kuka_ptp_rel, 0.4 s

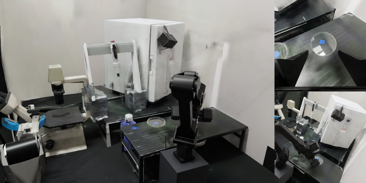R joints -44 61 17 -6 -12 -13, 212 -159 34, 59 -30 -75, -46 -89 -1, 86. Camera -648 445 576, 87 -33 -36, -35 -94 0

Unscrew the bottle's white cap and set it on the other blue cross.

PTP_REL {A1 31.42, A2 2.52, A3 15.12, A4 -17.77, A5 21.33, A6 26.28}
